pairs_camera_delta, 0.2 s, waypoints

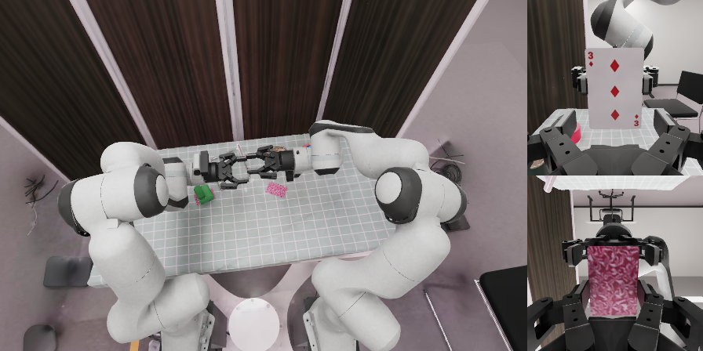R -47 -43 1106, -99 9 -5, 10 86 -51, 52. L -65 -23 1136, 99 -9 5, 10 85 -51, 85. Camera 1193, 0 -51 -86

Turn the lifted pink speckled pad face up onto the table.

R: position x=+0 y=+0 z=+0 grip=-3 | L: position x=-2 y=+0 z=-1 rotation rx=-0.1 ry=-0.2 rz=+0.0 grip=+1
